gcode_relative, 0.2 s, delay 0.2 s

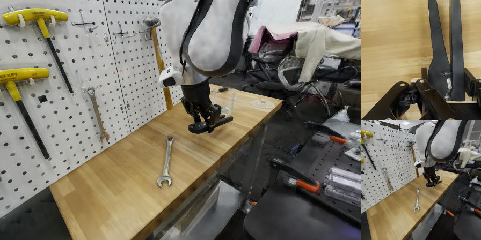R 419 160 52, -2 -27 -96, -100 -1 3, 48. Camera 99 513 338, 68 -55 -49, -64 -77 -3

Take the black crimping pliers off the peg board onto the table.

G91 G1 X-1.3 Y-2.4 Z-5.6 A0.1 B-0.2 C-0.1 S7.6
